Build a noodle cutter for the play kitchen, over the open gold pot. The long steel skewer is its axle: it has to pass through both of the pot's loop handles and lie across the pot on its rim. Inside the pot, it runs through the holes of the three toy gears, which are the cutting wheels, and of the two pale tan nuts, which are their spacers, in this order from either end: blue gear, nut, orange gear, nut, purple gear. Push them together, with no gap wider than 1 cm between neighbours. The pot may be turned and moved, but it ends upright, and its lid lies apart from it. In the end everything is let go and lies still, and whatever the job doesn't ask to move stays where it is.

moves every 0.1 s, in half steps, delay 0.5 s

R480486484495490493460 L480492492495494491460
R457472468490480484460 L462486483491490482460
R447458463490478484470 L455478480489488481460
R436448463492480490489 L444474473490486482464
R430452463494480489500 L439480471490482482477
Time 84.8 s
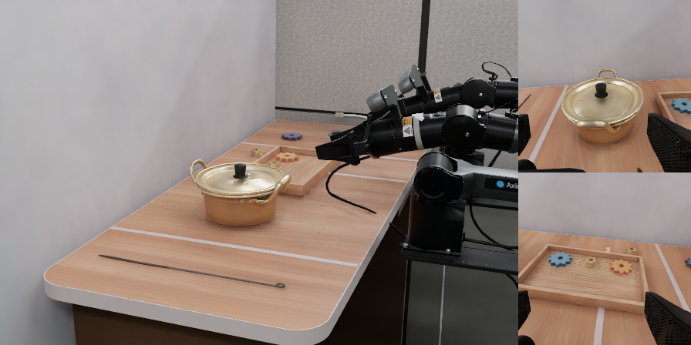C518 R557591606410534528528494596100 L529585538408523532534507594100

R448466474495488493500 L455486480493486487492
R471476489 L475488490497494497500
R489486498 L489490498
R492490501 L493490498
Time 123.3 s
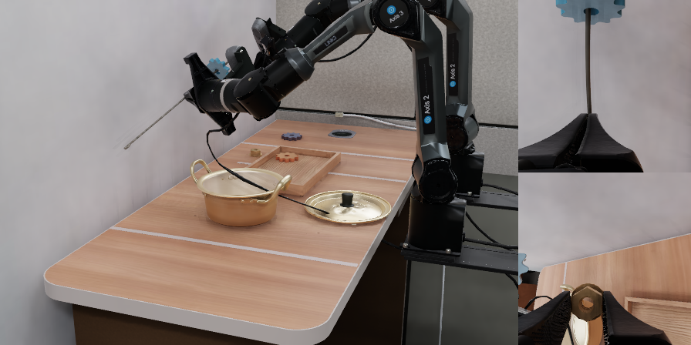C518 R493572610430559461522571567028 L466569574442515580542590513003

R492464477483500512490
R495484479492498507490
R497496480498498505490
R497496486
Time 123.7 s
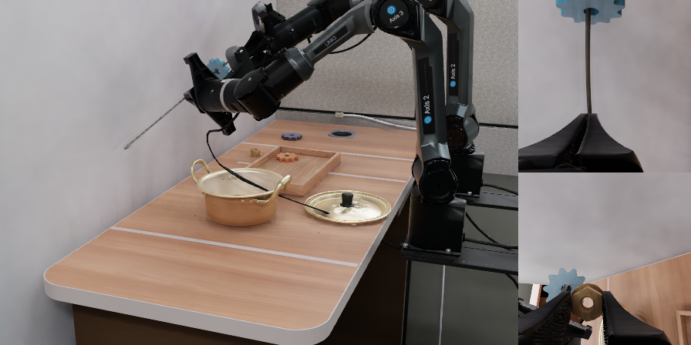C518 R489559607421540454517586547028 L466569574442515580542590513003

R497498486
R495498487
R495500485
R498498488
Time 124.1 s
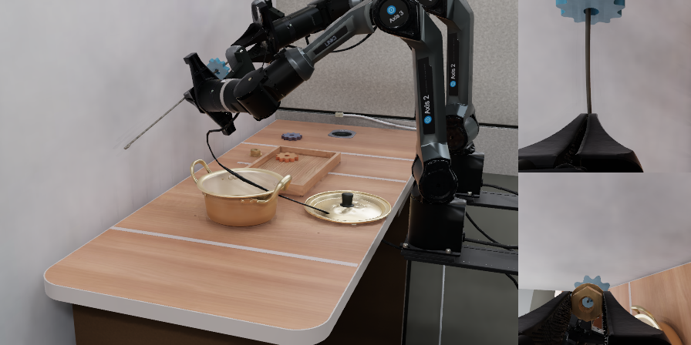C518 R487555605418532452513591538028 L466569574442515580542590513003

R499496492
R500494494
R501494496
R501494496
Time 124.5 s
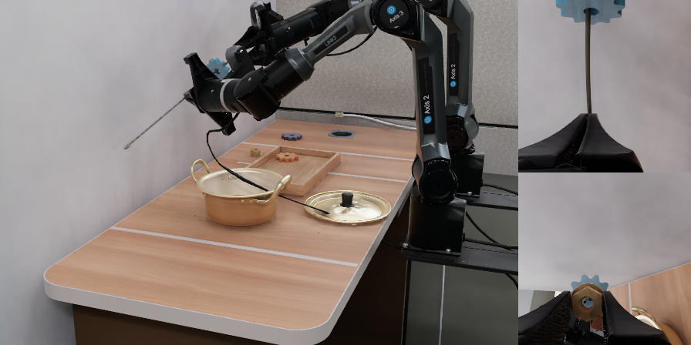C518 R486556604418532453513591538028 L466569574442515580542590513003

R501494496
R501494496
R501496496
R501496496
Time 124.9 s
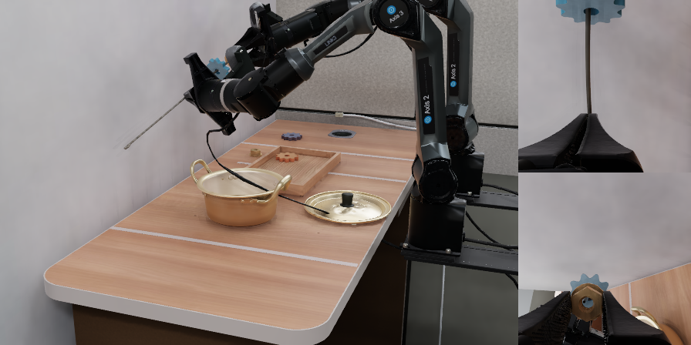C518 R486557603417531453513591538028 L466569574442515580542590513003

R501496497
R501496497
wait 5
R498498494
R497498492
R495500491
R492504494
R490504495
R488508496
R490508497
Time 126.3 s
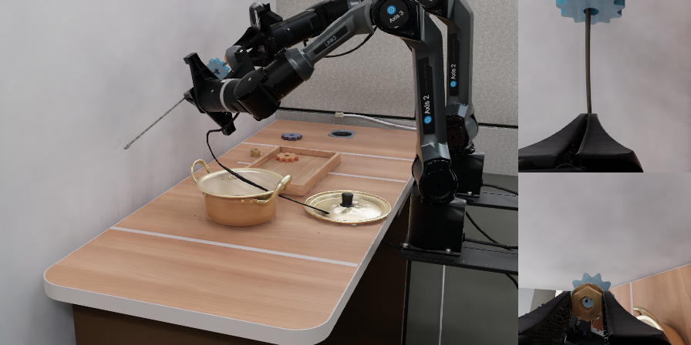C518 R486556602418531452512592538028 L466569574442515580542590513003

R492508501
R494508502
R494508502
R494508502
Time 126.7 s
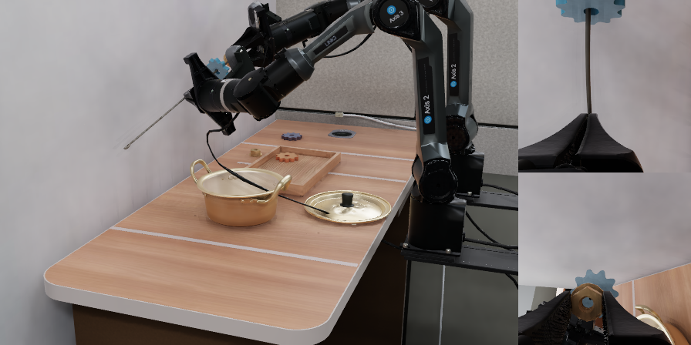C518 R485556600418530451511592539028 L466569574442515580543590513003

R494508502
R496508501
R497506503
R498506505
R499504504
R499504504
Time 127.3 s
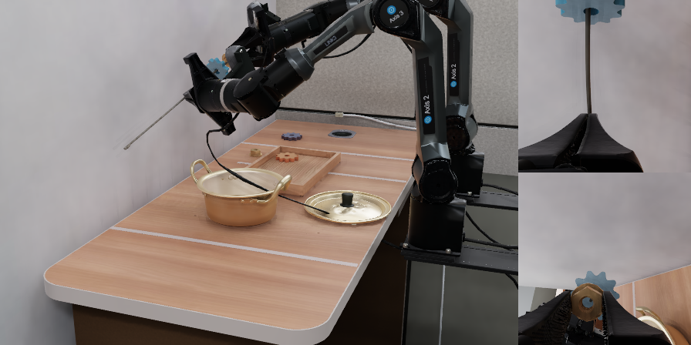C518 R484556599418530452511592539028 L466569574442515580543589514003

hold
hold
R493506492
R487510481
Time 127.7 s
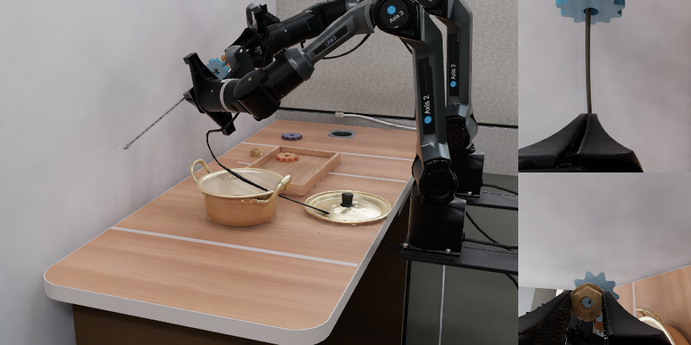C518 R484557599418530452511592539028 L466569574442515580542590513003

R486510479
R486508479
R488508483
R488506485
R490506484
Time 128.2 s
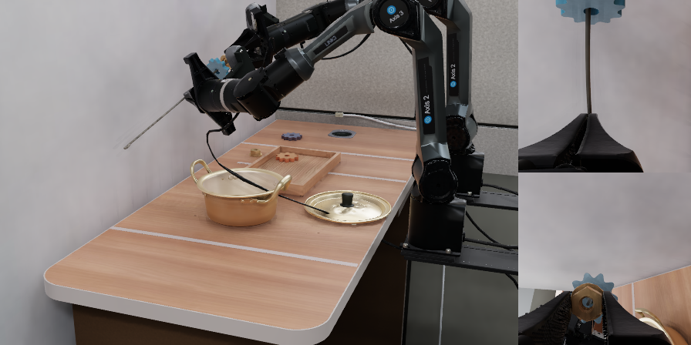C518 R484557600417530452511592539028 L466569574442515580542590513003

R491506486
R492504488
R492504490
R495502493
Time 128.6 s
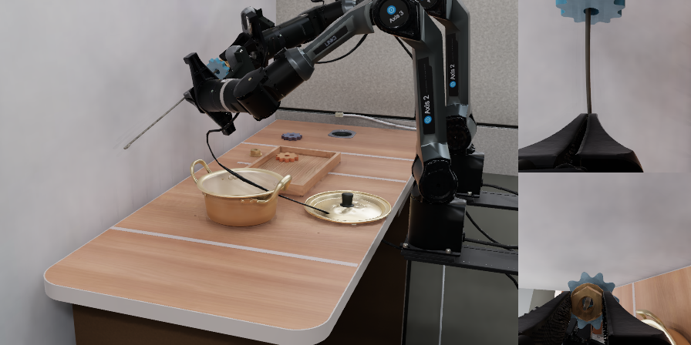C518 R481559596418531452512591539028 L466569574442515580542590513003

R498500494
hold
hold
hold
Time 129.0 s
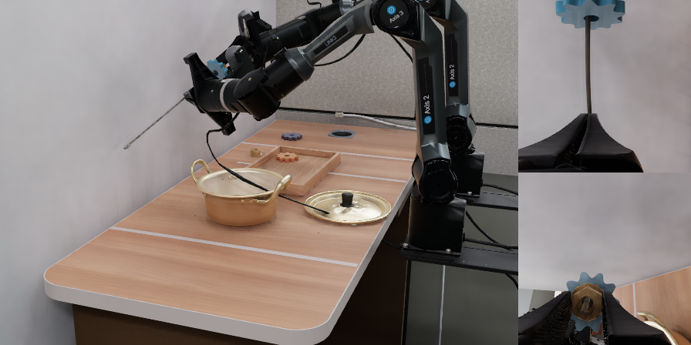C518 R480560594418531453512591539028 L466569574442515580542590513003

hold
R499498498498498501518
R500498500498498501518
R500498500500498500515
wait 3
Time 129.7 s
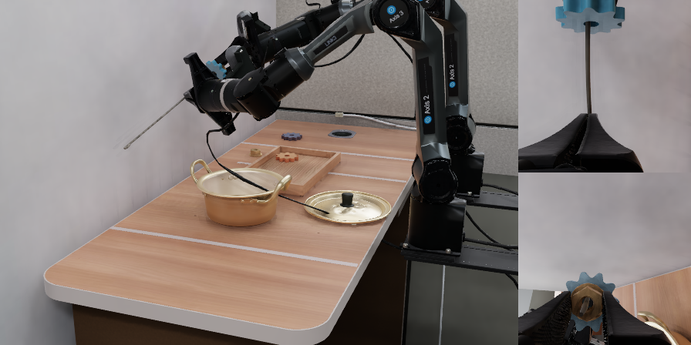C518 R479560593418531453512591539028 L466569574442515580542590513003

hold
R532502500502500499500
R561506504503500497500
R559504505
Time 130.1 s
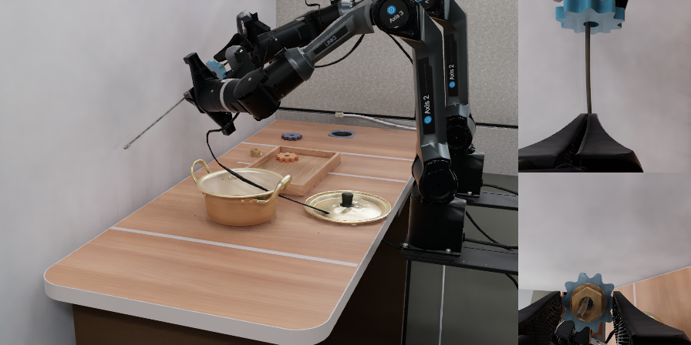C518 R479560593418531453512592538045 L466569574442515580542590513003

R557512518512502492500
R556526527521504486500
R553546543526506478520
R546558552531508474520
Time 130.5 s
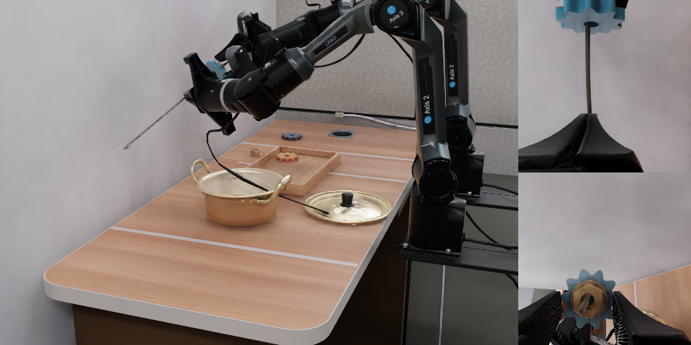C518 R481561593418531452512592538045 L466569574442515580542590513003

R530546543525508481510
R527548548527508480500
R529552553530510477500
R523540547524510483500
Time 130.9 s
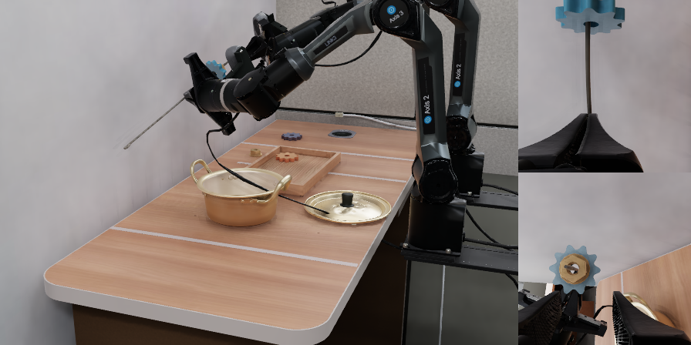C518 R490564596420539454517588544050 L466569574442515580542590513003

R523542553528512482500
R525548559531512479500
R522538550526510483500
R523544553528510482500
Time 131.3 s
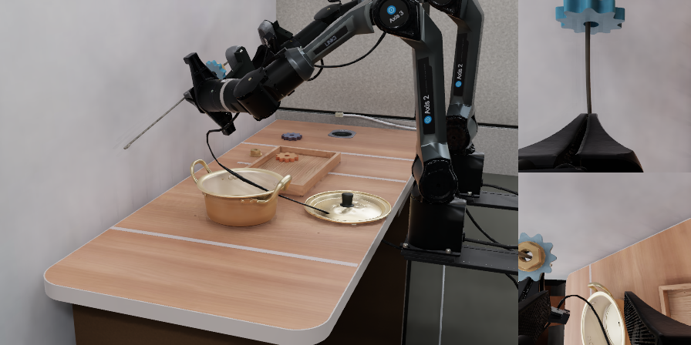C518 R496572601426555460528578555064 L466569574442515580542590513003

R524550557529512481500
R518542551524510485500
R520550552526510483500
R524558555530510477500
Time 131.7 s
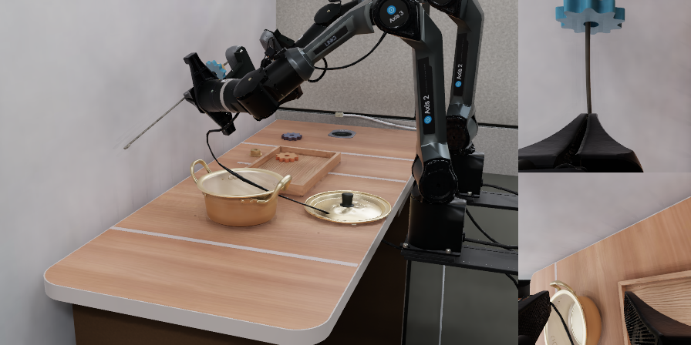C518 R500580607433568471539566565064 L466569574442515580542590513003

R520548546525508481500
R522552550527508480500
R524558551529508479500
R517546543524508485500
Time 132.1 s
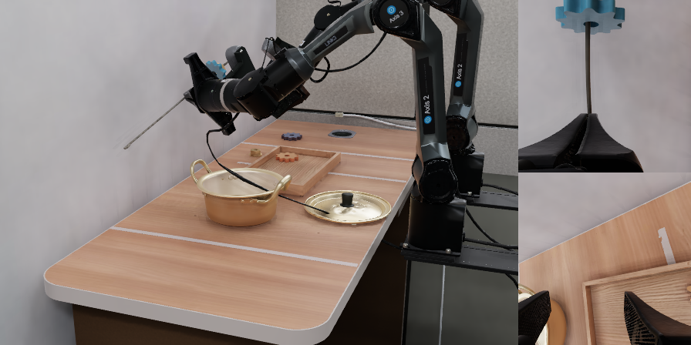C518 R504587614440578483547552571064 L466569574442515580542590513003

R520546544524506483500
R517544543524506485500
R516544541524506485500
R511530530518504490500
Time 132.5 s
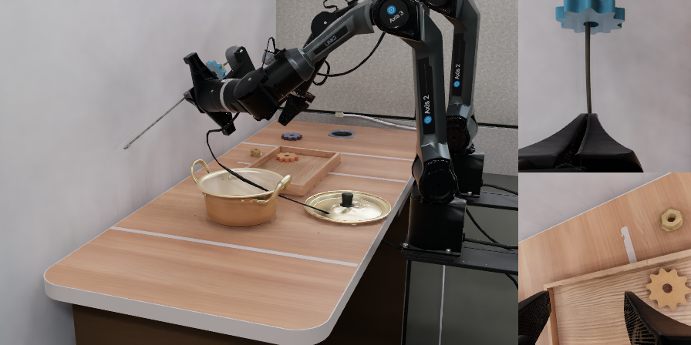C518 R508595622450586495554536576064 L466569574442515580542590513003

R507524525514504493500
R505522521514502493500
R505522521515502495500
R505520520511502496500
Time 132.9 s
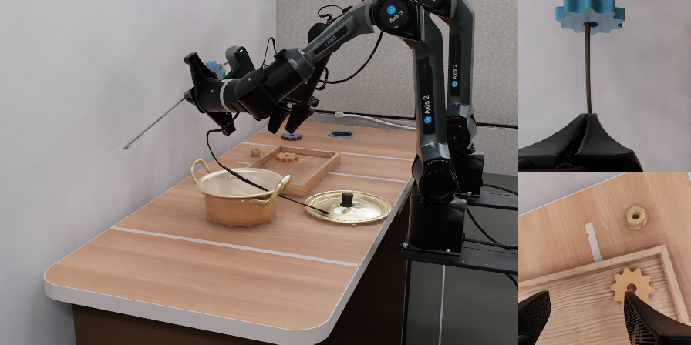C518 R512602628460591508560520578064 L466569574442515580542590513003

R503518516509502497500
R503516514509502497500
R503516514509500497500
R503516514509500497500
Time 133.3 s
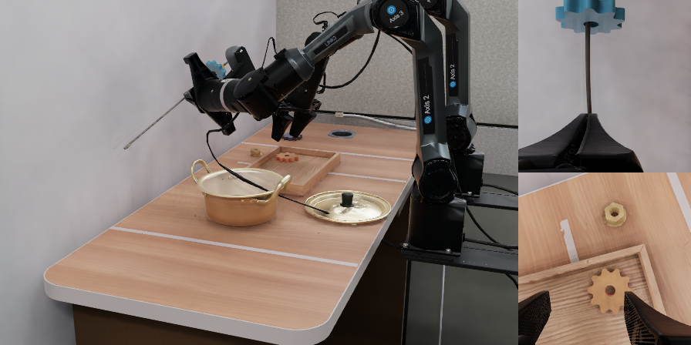C518 R514606632467593515562509578064 L466569574442515580542590513003

R500512511508500499500
R498508507
R495504504
R494504502
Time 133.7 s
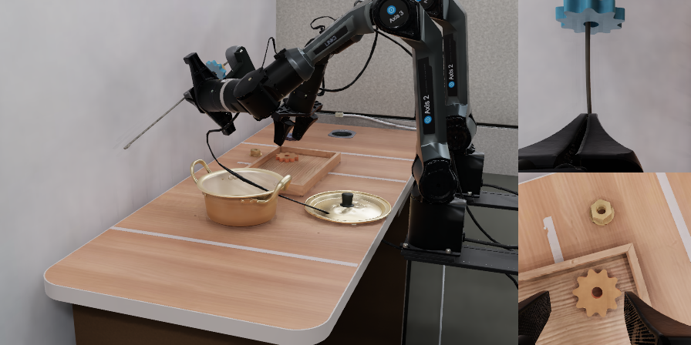C518 R516609634471593520563503578064 L466569574442515580542590513003

R494504500
R494504500
R496502499
hold
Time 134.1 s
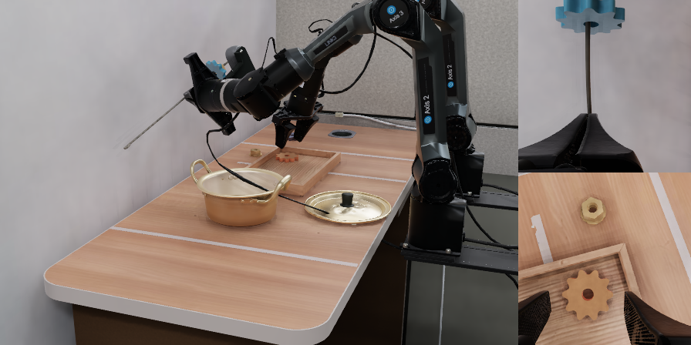C518 R516610636473593523563499577064 L466569574442515580542590513003

hold
hold
hold
R500514500
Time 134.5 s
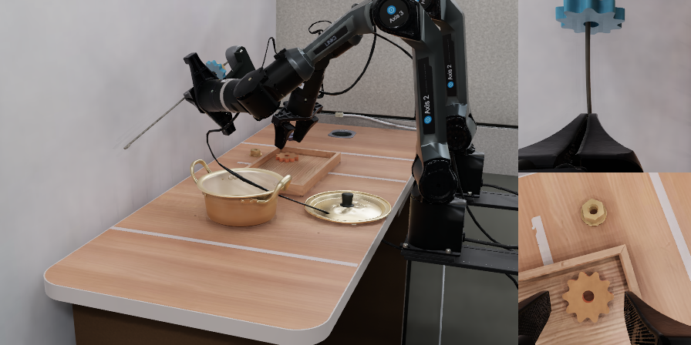C518 R516611636472593524563499578064 L466569574442515580542590513003

R499526498
R497532499
R497528499
R498516501
R498514501
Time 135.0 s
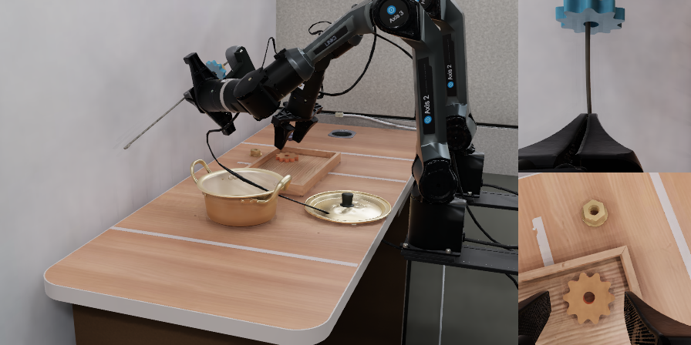C518 R516611636471593524563499578064 L466569574442515580542590513003

R498514501
R500518500
R500516500
R500514500
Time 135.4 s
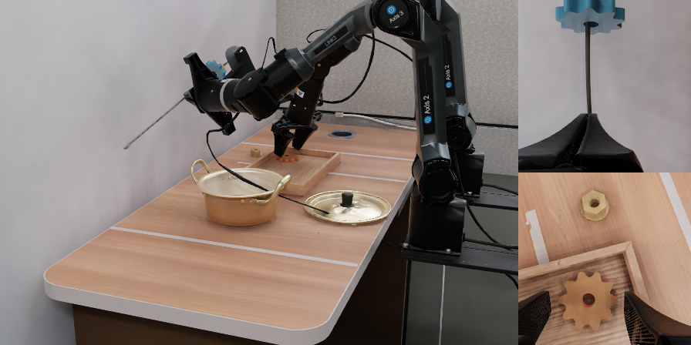C518 R516615635472593524563499578064 L466569574442515580542590513003

R500510500
R500506500
hold
hold
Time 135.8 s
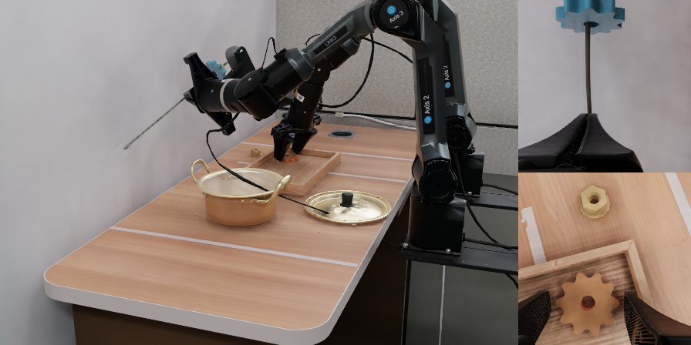C518 R515618635471593524563499578064 L466569574442515580542590513003

hold
R500502500498502501460
R500502500500502500460
R500500500500502500460
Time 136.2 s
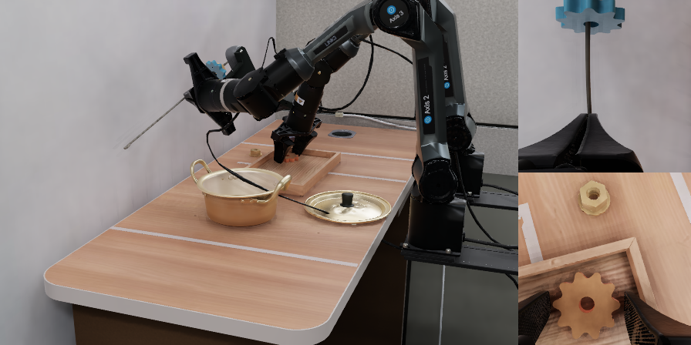C518 R515620635471593524563499578064 L466569574442515580542590513003

R500500500500502500460
R500502500500500500460
R496466495495498504490
R492430488490498508490
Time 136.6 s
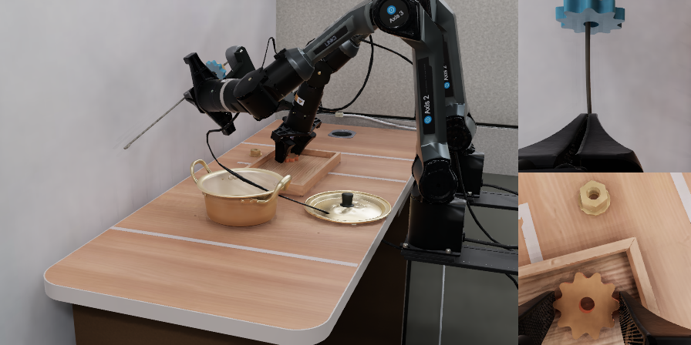C518 R515620635471593524563499578055 L466569574442515580542590513003

R481404477483496517490
R473388471474496524490
R467392465470494530490
R464394458464492532490
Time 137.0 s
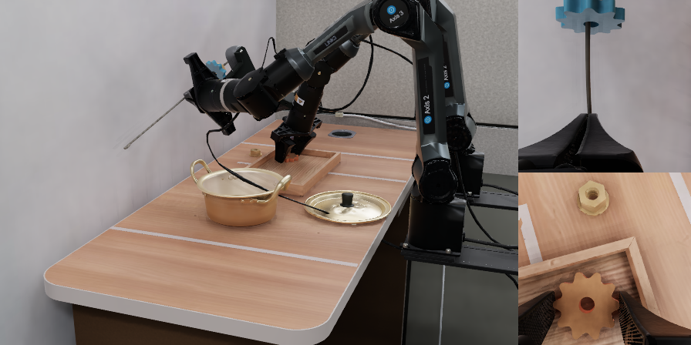C518 R515620635471593524564499577055 L466569574442515580542590513003

R463396454463492534490
R464394451464490536490
R464392451464490536490
R462390452464490536490
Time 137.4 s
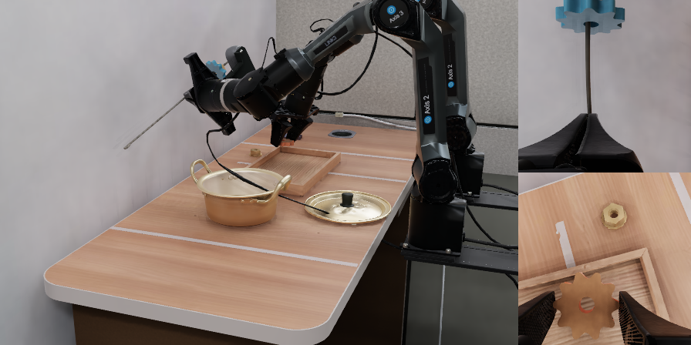C518 R512608632463592514562512578055 L466569574442515580542590513003

R461388450464490536490
R463388449463490539490
R465386449463490539490
R465384449463488540490
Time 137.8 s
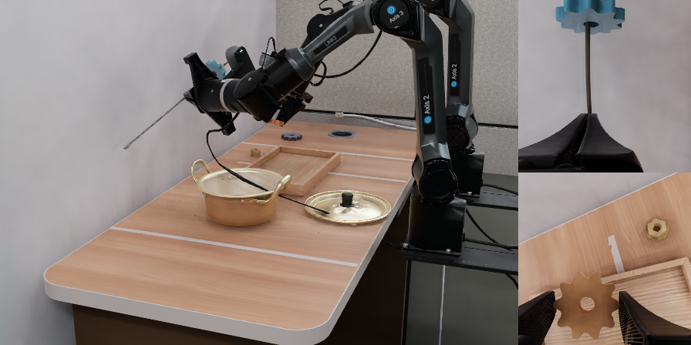C518 R505594625448585495555538574055 L466569574442515580542590513003

R465382449465488540490
R465380449465488540490
R466388451465488538490
R468396452466488537490
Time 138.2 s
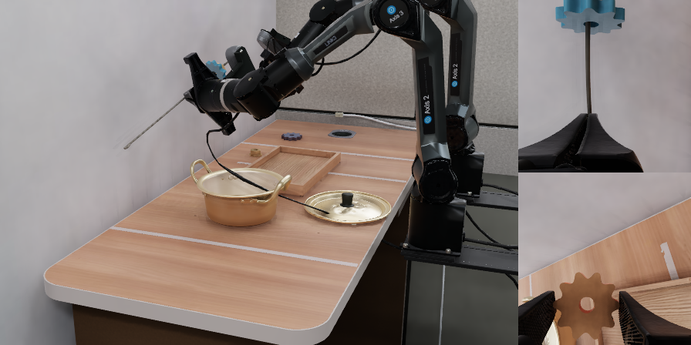C518 R499580618435572477544561565055 L466569574442515580542590513003

R472422457473490531490
R479446463479492524490
R486464471486492515490
R491482475493492511490
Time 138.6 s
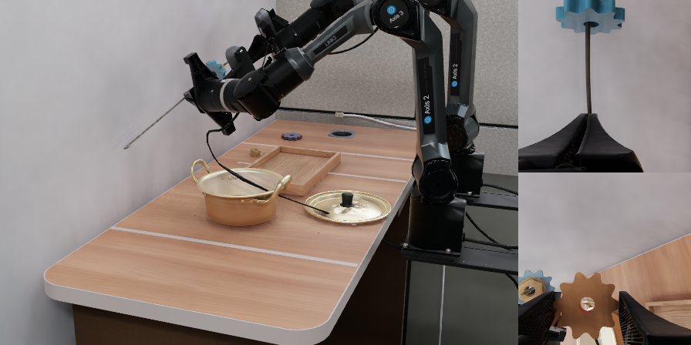C518 R492565611423552463529580553055 L466569574442515580542590513003

R495494480496494508490
R495498480498494507490
R497496484498496505490
R495498487
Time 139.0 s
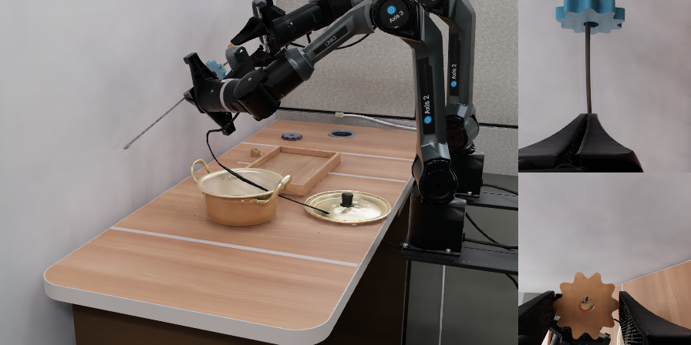C518 R487555606418535455516590541055 L466569574442515580542590513003

R493498487
R493498487
R495496491
R496492495
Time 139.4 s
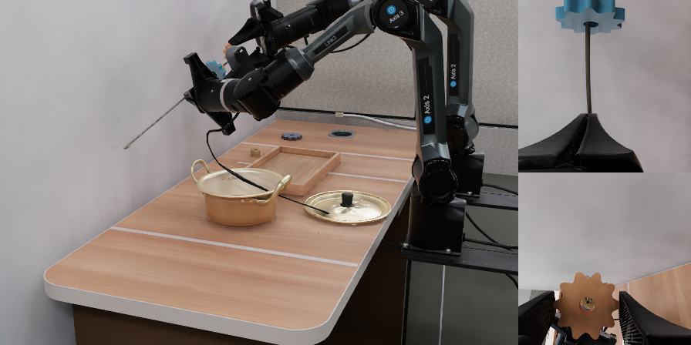C518 R486555604418533453514591539055 L466569574442515580542590513003

R499488496
R499488496
R499488496
R499488496
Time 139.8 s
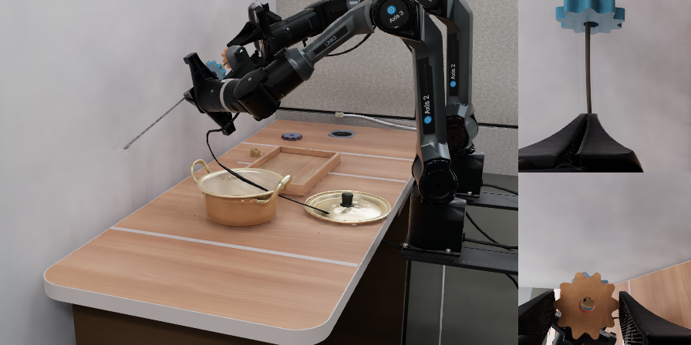C518 R485557602418533452514591539055 L466569574442515580542590513003

R501488496
R501492497
R501494497
R501494497
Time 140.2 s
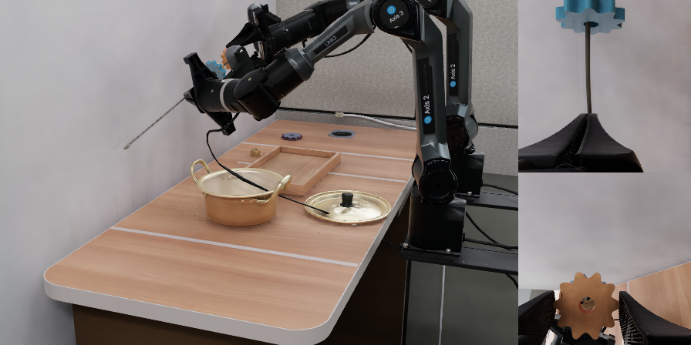C518 R485557602418533453514591539055 L466569574442515580542590513003

R501496497
R501496497
R501496497
R501496497
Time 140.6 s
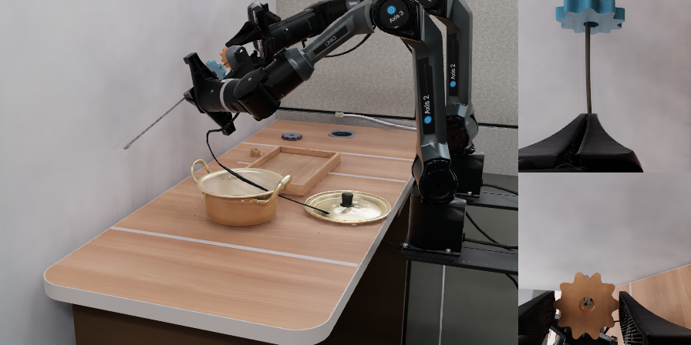C518 R485557602418531453513591539055 L466569574442515580542590513003

hold
hold
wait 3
R499502496
R497504492
